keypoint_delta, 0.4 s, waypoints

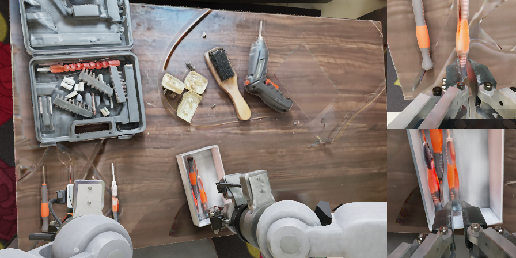R 352 829 -109, 0 100 0, 97 0 25, 12. L 66 834 -122, -2 100 0, 100 2 -3, 10. Camera 867, 35 93 7, 94 -35 0

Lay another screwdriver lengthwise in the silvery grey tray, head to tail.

R530459506494500499503500501 L477440506547489493557500494
